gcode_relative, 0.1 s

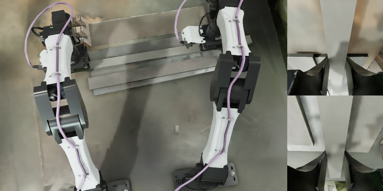R 441 -309 24, -1 2 -100, 100 2 0, 29. L 432 157 21, 0 1 -100, 100 2 0, 29. Camera 18 25 1027, 27 -4 -96, -15 -99 0

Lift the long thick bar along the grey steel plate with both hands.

T1 G91 G1 X-0.8 Y1.3 Z-2.2 A0.4 B0.3 C-0.1 S53.6
T2 G91 G1 X-1.3 Y1.2 Z-3.9 A0.2 B0.3 C-0.2 S51.9
